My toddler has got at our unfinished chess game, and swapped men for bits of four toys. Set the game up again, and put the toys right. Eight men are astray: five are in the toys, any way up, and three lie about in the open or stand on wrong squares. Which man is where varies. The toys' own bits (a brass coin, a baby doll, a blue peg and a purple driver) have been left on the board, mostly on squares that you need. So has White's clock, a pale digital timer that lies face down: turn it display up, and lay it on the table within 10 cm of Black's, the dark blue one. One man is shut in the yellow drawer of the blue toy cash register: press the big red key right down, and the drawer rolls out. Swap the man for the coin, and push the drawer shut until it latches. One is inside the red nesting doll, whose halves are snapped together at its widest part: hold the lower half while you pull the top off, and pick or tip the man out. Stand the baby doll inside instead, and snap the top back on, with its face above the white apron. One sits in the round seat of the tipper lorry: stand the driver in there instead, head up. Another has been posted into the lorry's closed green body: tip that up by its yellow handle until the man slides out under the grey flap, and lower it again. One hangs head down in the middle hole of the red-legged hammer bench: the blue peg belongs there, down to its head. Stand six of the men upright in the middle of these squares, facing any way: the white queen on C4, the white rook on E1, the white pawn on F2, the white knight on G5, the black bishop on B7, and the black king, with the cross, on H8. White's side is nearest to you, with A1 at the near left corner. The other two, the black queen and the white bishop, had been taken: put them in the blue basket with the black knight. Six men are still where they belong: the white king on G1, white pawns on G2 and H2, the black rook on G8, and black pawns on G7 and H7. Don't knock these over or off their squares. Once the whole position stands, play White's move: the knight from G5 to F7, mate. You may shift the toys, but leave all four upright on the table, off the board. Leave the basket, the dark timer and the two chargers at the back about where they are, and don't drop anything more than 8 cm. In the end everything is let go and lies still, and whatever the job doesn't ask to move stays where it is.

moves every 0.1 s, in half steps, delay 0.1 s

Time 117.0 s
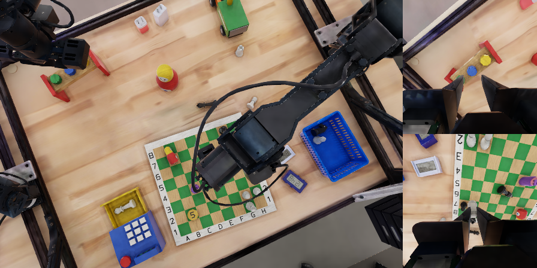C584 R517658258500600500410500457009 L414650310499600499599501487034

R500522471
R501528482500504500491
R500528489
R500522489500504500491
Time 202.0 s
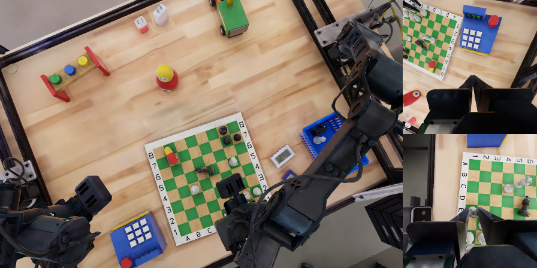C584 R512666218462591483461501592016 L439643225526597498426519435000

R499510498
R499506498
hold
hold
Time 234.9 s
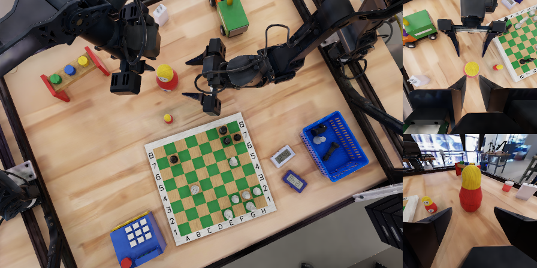C584 R486665307408538510511500599079 L470644308541591497492500400023

L500500500500500500540
L500502500500500500527
L500500500502500499507
hold
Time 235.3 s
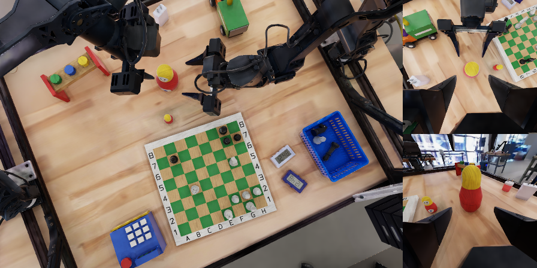C584 R486665307408538510511500599079 L470644308541591497492501400062

hold
hold
R477508502 L511520500
R459516501 L519538498
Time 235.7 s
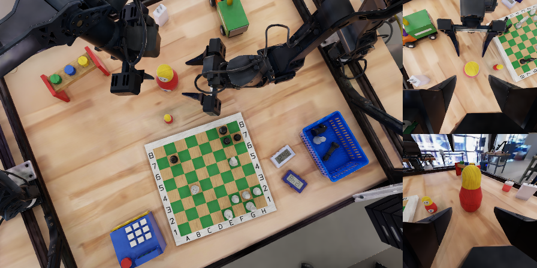C584 R485666307408538510511500599079 L470645307542591498492501400062

R455516503 L518544496
R472510502 L511528500
R477508502 L509522500
R478508501 L510522498
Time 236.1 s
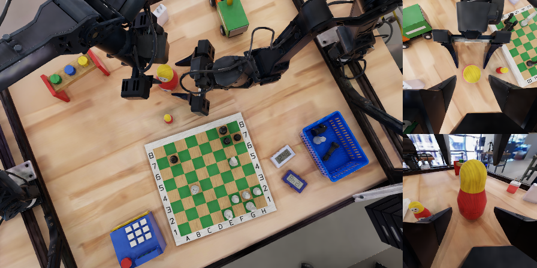C584 R478668308408538510511501599079 L473651307542591498491501400062

R479506503 L510522498
R484508503 L507518497
R487508501 L504514500
R489504500 L504512498
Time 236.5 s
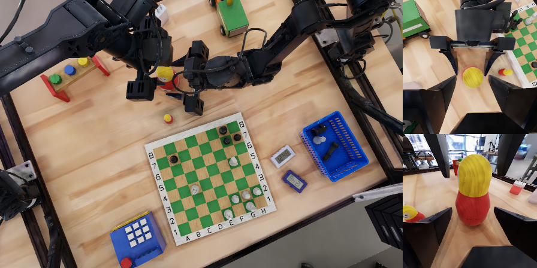C584 R475670308408538510511501599079 L475655307542591498492501400062

R489504500 L504512498
R489504500 L505512498
R489504500 L504512498
R492502501 L504510498
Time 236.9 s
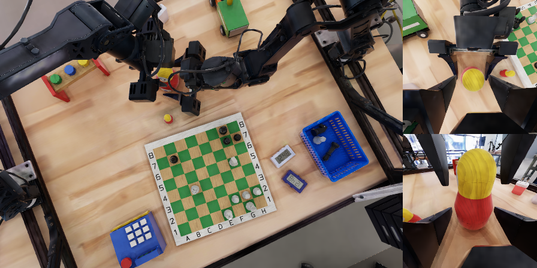C584 R473671308408538510511501599079 L476657307542591498491501400062

R496502500 L502506499
hold
hold
hold
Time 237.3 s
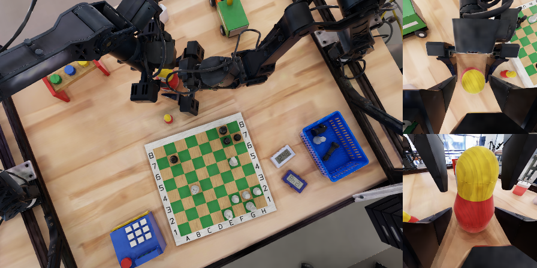C584 R472671308408538510511501599079 L476657307541591498492501400062

hold
R501500502501500502465 L500502500499500498465
R501500502501500502465 L498500501499500498465
R502500499500500500476 L499500498498502501477
R502502499499500498487 L500500500500500500488
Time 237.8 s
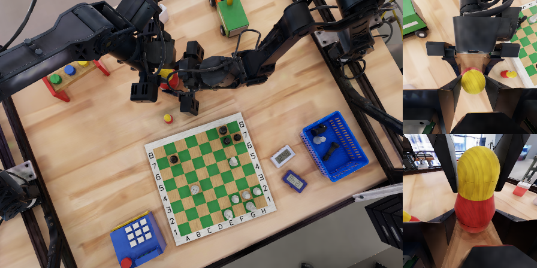C584 R472671308408538510511501599058 L476658307542591497492501400040

R500502500500500500487 L500500500500500500488
R500500500500500500487 L498502501500500500488
hold
hold
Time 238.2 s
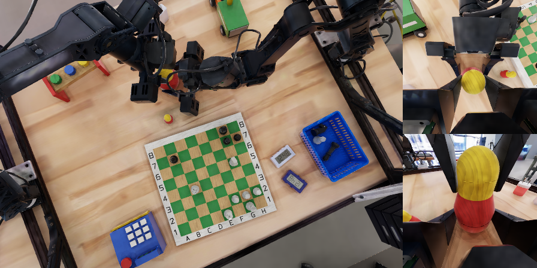C584 R472671308408538510511501599058 L476658307542591497491501400040

R500502500 L499494498
R500504500 L500490500
L500486500
R500504500 L500484500
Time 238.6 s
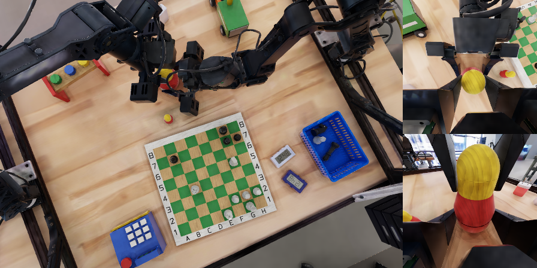C584 R472670308408537509511501599058 L476657307541591497491500400040

R501504502 L500482500
L502478499
R502500499 L500466500
L500448500
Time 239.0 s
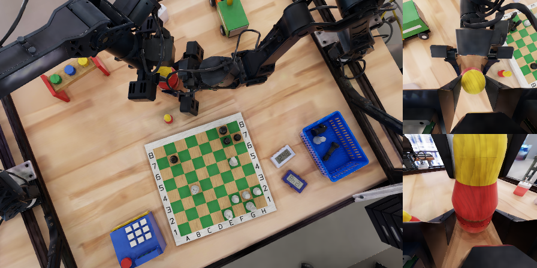C584 R472671308408538509511501599058 L476653307541591497492500400040

L482448484
L461454467
L461468467
L458484466
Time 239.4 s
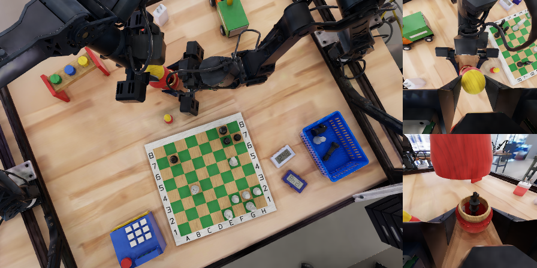C584 R472671308408538510511501599058 L470643302542591497492501400040

L452496458
L449500455
L464500468
L471500474
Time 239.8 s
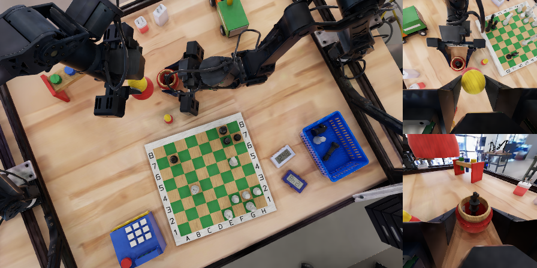C584 R472671308408538510511501599058 L461642294542591497492501400040

L471500476
L472500477
L479500483
L484500485
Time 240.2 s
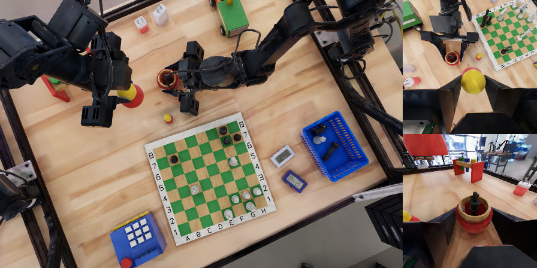C584 R472671308408538510511501599058 L456642290542591497492501400040

L488500488
L490500492
L490500493
L492500493
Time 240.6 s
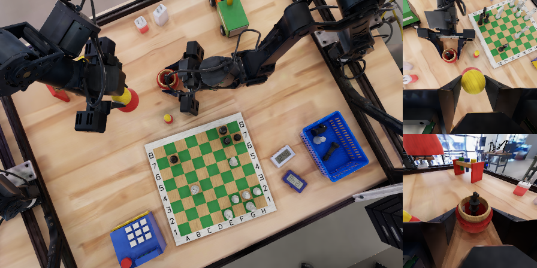C584 R472671308408538510511501599058 L453642288542591497492501400040

L493498494
L494500492
L495500494
L497500497
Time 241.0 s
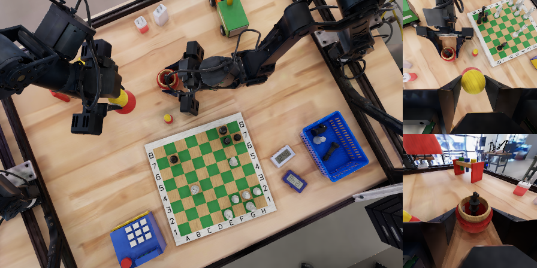C584 R472671308408538510511501599058 L452642287542591497492501400040

hold
hold
hold
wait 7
R499500503500500500523 L477500482
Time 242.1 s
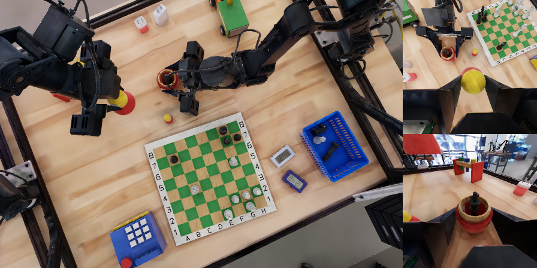C584 R472671308408538510511501599058 L452642287542591497492501400040

R500500500500500500523 L454500462499502503490
R500500500500500500517 L464502468
R521490497 L464502468
R544482495 L451502461
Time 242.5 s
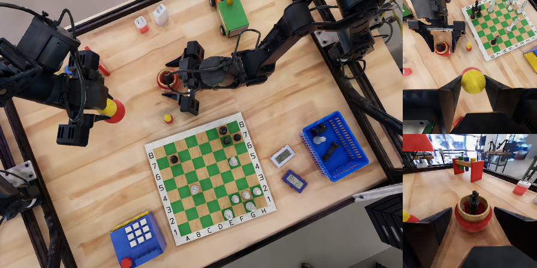C584 R474671308408539510511500599079 L445642280541591497491501400040

R541484494 L456504465
R538480496497502493500 L458502466
R547476496493502484500 L452500458
R538480496492502488500 L460502465
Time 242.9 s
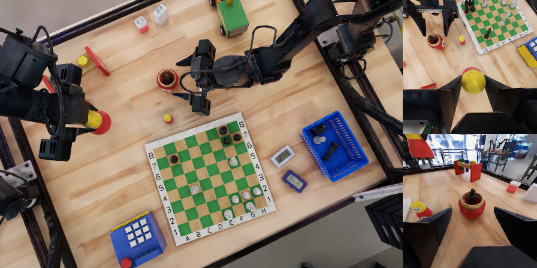C584 R483666307410543510512502599079 L435642273542591497491501400040

R515476495491504480500 L483502486
R499464494487506471500
R492458497484510465500
R490464498484512465500
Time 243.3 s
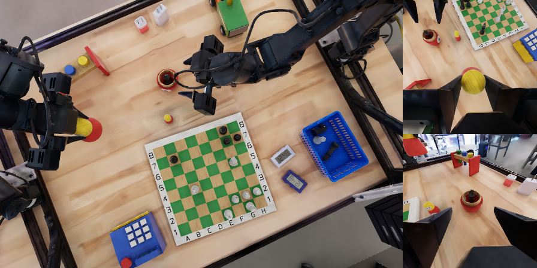C584 R484661306420560510517507598079 L433642271541591497491501400040

R485460496485514467500
R488464497486516465500
R486466498487518466500
R488470497487518466500
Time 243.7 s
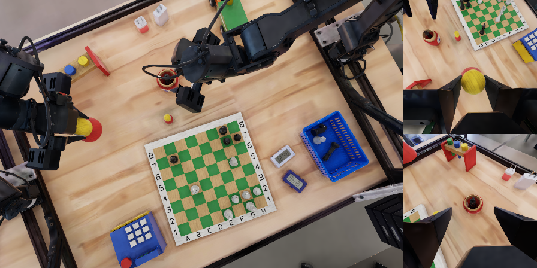C584 R482654306438578512531510595079 L433642271541591497491501400040

R493484499494512481500
R493486499494512483500
R491486500495514478500
R490482498494512481500
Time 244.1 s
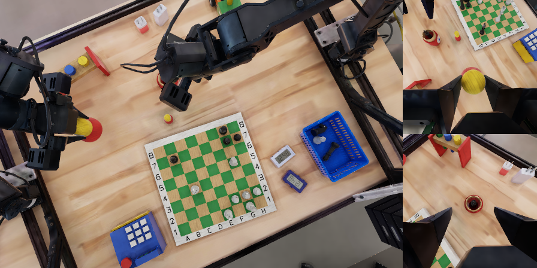C584 R480650305453587514542509590079 L433642271541591497491501400040

R493490499494514481500
R490492498494514481500
R491494500494514481500
R494494501497508488500
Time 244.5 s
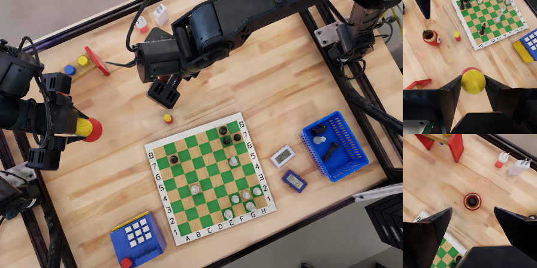C584 R479649305465593514552506585079 L433642271542591497491501400040

R496502500499510487500
R498508501497514484500
R496510502496516482500
R496506502497510488500
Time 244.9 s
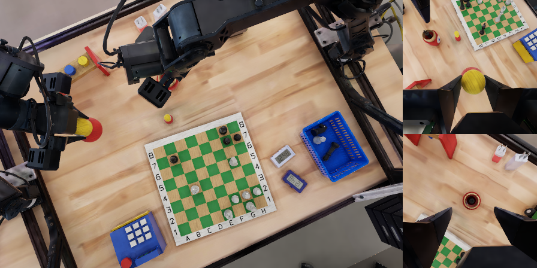C584 R478650306477596515559502581079 L433642271541591497491501400040

R498502501498504496500
hold
hold
hold
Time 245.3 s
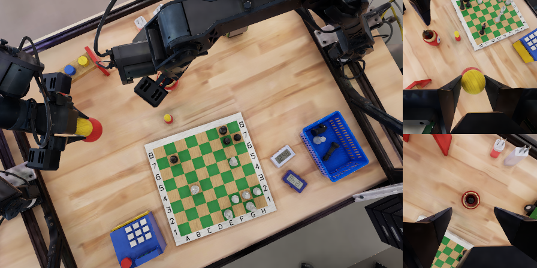C584 R478650306479597515561501579079 L433642271541591497491501400040

hold
R497502499500500500460
R497506499500500500460
R496510502500500500460
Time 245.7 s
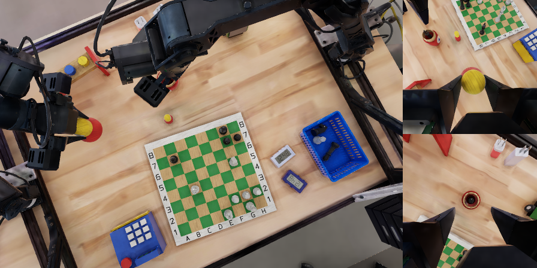C584 R478650306479597515561501579047 L433642271541591497491501400040

R496514502500500500475
R492528506500500500487
R490540507
R490540507
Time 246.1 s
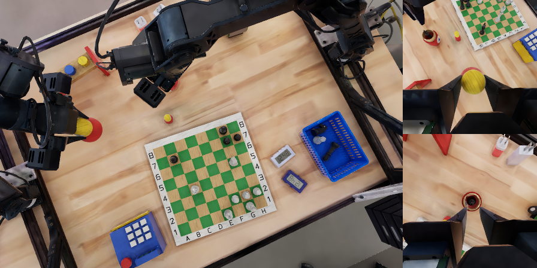C584 R476655306479597515561501579023 L433642271542591497491501400040

R495528502
R495520504
R495518504
R495520504
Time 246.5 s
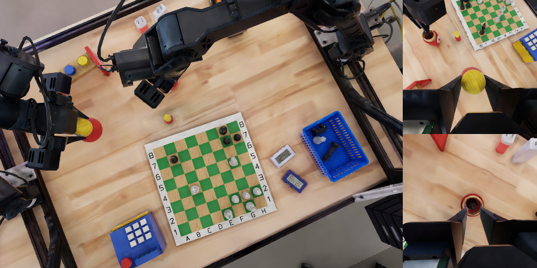C584 R475660307479597515561501579023 L433642271542591497491501400040

R496516502
R498512501
R498512501
R498512501
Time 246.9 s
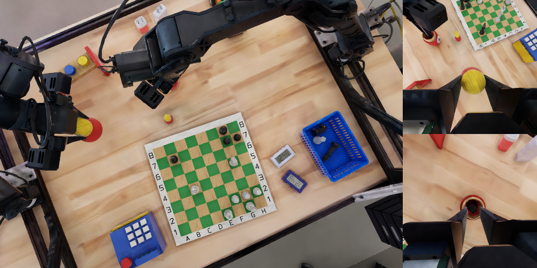C584 R475663307479597515561501579023 L433642271542591497491501400040

R497510503
R498508501
R500506500
hold
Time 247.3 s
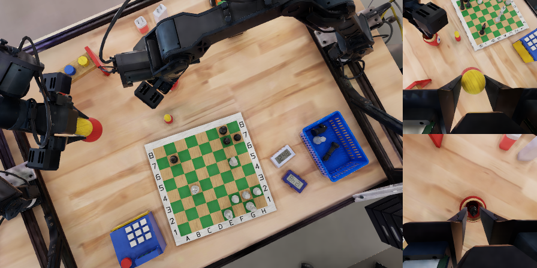C584 R475664308479597515561501579023 L433642271542591497491501400040

hold
hold
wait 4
R500502500500500500483
R498498501500500500483
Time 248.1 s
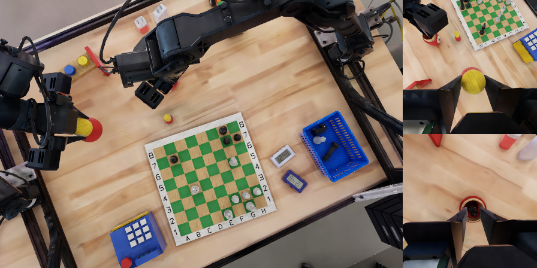C584 R475664308479597515561501579015 L433642271542591497491501400040

R500500500500500500492
R500500500500500500493
R500500500500500500493
R498500501502500499493
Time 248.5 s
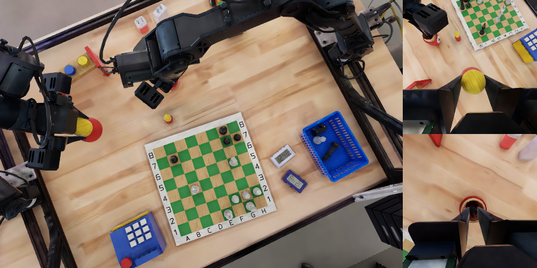C584 R475664308479597515561501579014 L433642271542591497491501400040

R500480500
R503462501
R503442501
R501428502
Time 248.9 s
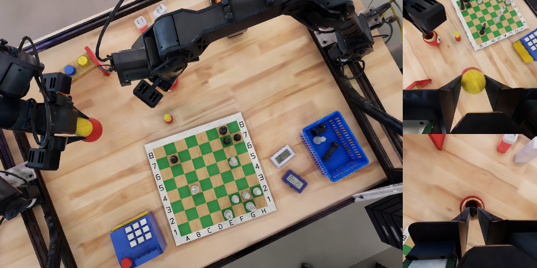C584 R475658308480597515561500579014 L433642271542591497491501400040

R501454502
R500484500
hold
hold
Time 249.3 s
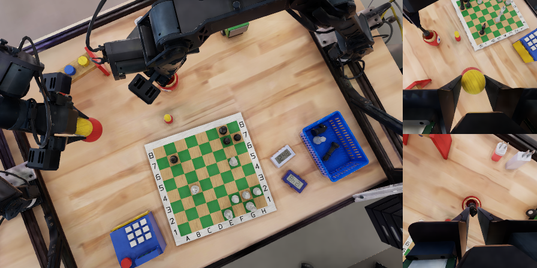C584 R475652308480597515561500579014 L433642271542591497491501400040

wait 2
R510480493500502500490
R520460486497504499490
R539468474
R555486462499504498490
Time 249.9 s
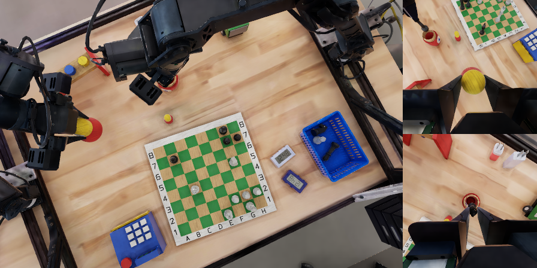C584 R478647305480597515562501578014 L433642271542591497491501400040

R554496460
R554498460
R556502459
R556504459499502498490
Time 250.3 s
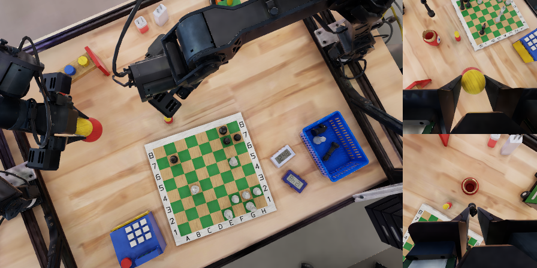C584 R490646297480597516563500578014 L433642271542591497491501400040

R558504458
R559506460497500499490
R557506461
R556508459500498500490
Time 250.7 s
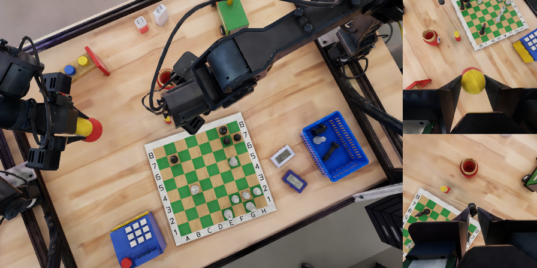C584 R501647288481597515562501578014 L433642271542591497491501400040

R558508458500496500490
R558510458
R554518460
R550528464500498500490
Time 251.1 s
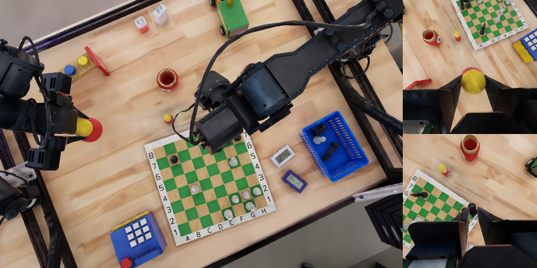C584 R512649280480597515561501579014 L433642271542591497491501400040

R543528469
R528518481
R512522492
R502530499
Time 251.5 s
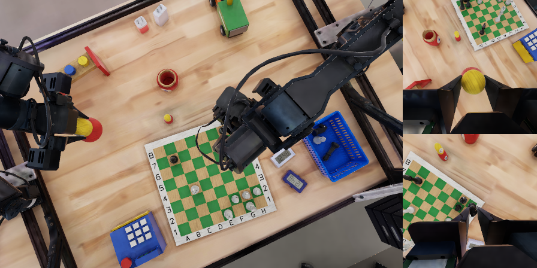C584 R518653276480597514560501580014 L433642271542591497491501400040

R500530500
R500526500
R500520500
R500518500
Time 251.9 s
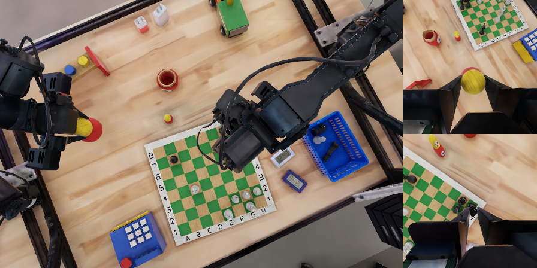C584 R518658276479597514560501580014 L433642271542591497491501400040

R501514502
R500512500
R500512500
R501512502
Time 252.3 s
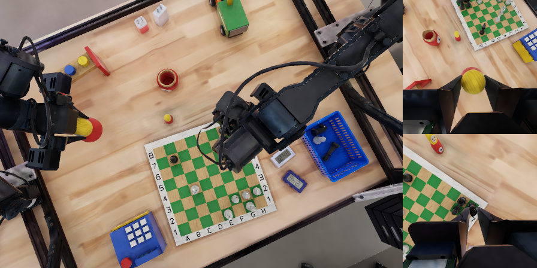C584 R518661276479597514560501580014 L433642271542591497491501400040

R500510500
R501508502
hold
hold
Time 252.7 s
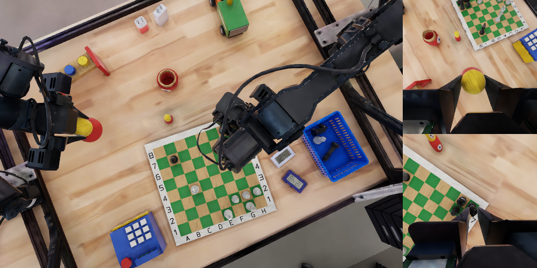C584 R518662276479597514560501580014 L433642271542591497491501400040

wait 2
R501502502502502499526
R500500500500500500526
R499500498500500500520
hold
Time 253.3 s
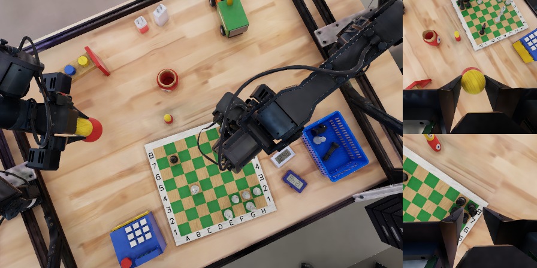C584 R518662276480597515561500580038 L433642271542591497491501400040

hold
hold
hold
R503474501
R503448501
